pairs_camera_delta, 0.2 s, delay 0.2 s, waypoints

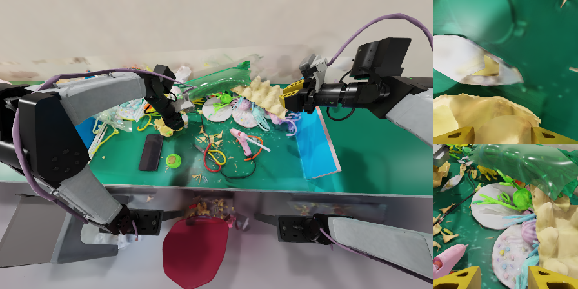R 211 -153 423, -71 -25 66, 58 -74 34, 29. L -170 -96 596, 16 32 93, 54 77 -36, 33. Camera 550, -2 -42 -91

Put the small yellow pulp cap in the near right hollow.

R: position x=+0 y=+0 z=+0 rotation rx=+0.4 ry=-0.3 rz=-0.2 grip=+1 | L: position x=-1 y=+2 z=+3 rotation rx=-0.7 ry=-0.1 rz=-0.4 grip=-4
